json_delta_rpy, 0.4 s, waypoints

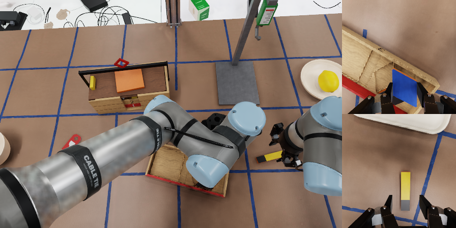R 362 -334 59, -1 0 -100, -97 -22 1, 52. L 328 -121 51, -11 11 -99, 23 -96 -13, 46. Camera 177 -12 798, 42 4 -91, -2 -100 -5

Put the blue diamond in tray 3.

{"right": {"position": {"x": -0.2, "y": 0.0, "z": -0.1}, "rotation": {"roll": 0.0, "pitch": 0.0, "yaw": 0.1}, "grip": 0.58}, "left": {"position": {"x": -0.2, "y": 2.5, "z": -17.2}, "rotation": {"roll": -0.2, "pitch": -0.3, "yaw": 0.0}, "grip": 0.07}}
